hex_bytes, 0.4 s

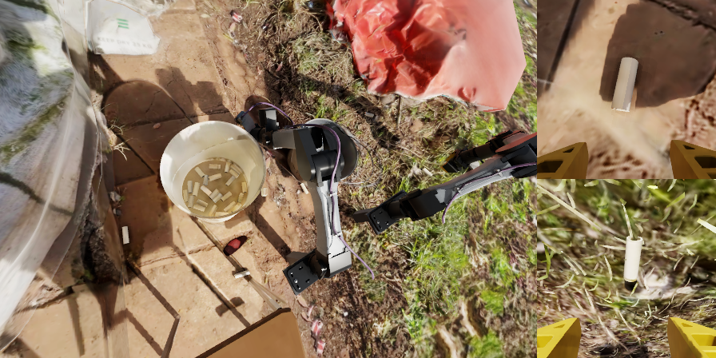R 1031 716 343, 3 100 1, -71 3 -71, 50. L 73 817 425, -60 73 32, 57 10 82, 48. Camera 930, 23 93 28, 97 -24 0

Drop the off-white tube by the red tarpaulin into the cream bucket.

7FF8048A37F97FD80D7767E87FF85C7FB80E7F779F
